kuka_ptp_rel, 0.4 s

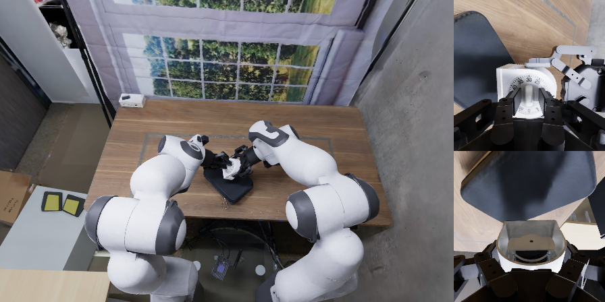R joints 12 9 2 -130 60 124 7, 473 17 183, -13 71 -69, -98 -18 1, 77. L joints -4 -4 -7 -143 -71 133 -10, 471 46 209, 15 -72 -68, 11 -67 73, 27. Camera -112 33 1251, 53 1 -85, 3 -100 1

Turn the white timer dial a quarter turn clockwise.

R: PTP_REL {A1 0.07, A2 0.07, A3 -0.13, A4 0.08, A5 -0.01, A6 -0.09, A7 -0.03}
R: GRIP(36.8)
L: PTP_REL {A1 1.65, A2 -4.21, A3 2.39, A4 -1.11, A5 4.02, A6 -3.75, A7 -2.14}
L: GRIP(35.6)
